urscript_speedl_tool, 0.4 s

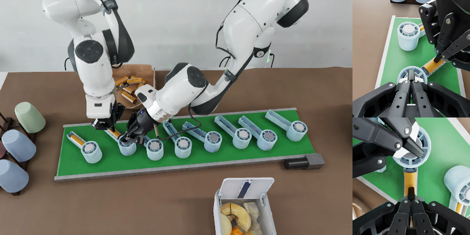R -209 792 535, 0 100 -1, -67 -1 -74, 0. L -156 783 484, -65 75 -12, -18 1 98, 0. Camera 880, 2 80 59, 100 -2 0

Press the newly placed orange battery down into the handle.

speedl(in_tool([0.000, 0.001, 0.029, 0.00, 0.00, 0.00]), a=5) # right
rq_move(255) # right
speedl(in_tool([0.000, -0.001, 0.001, 0.00, 0.00, 0.00]), a=5) # left
rq_move(255) # left
